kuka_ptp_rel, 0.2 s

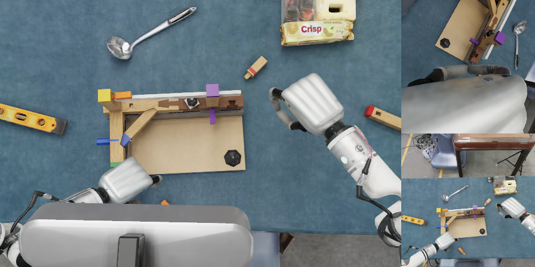R joints 72 -45 -33 -110 -75 74 14, 406 -197 288, 3 47 -88, 82 50 29, 0, tips 6 102 106, -9 108 141, -17 78 93, -35 75 87, -51 83 81. L joints -56 -73 16 -118 68 56 32, 237 91 106, -33 -33 -88, 69 -72 2, 41, tips 0 87 125, 19 123 151, 18 81 75, 34 84 74, 51 87 68. Camera 226 -42 1136, 15 0 -99, 0 -100 0

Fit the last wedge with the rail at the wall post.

R: PTP_REL {A1 -2.16, A2 -0.01, A3 -1.06, A4 3.60, A5 -3.64, A6 1.38, A7 2.20}
L: PTP_REL {A1 0.26, A2 -3.65, A3 -0.34, A4 1.94, A5 -1.54, A6 0.50, A7 1.17}
L: GRIP(38.5)
